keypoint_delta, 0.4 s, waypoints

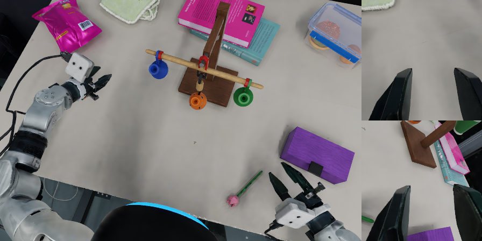R 210 562 104, -47 24 85, 49 -72 48, 33. L -210 609 379, 47 46 75, 82 8 -57, 33. Camera 693, 0 93 37, 100 0 0

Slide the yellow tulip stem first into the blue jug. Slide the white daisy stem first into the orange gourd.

R523482464551576469509595471 L458492477421567490433573453
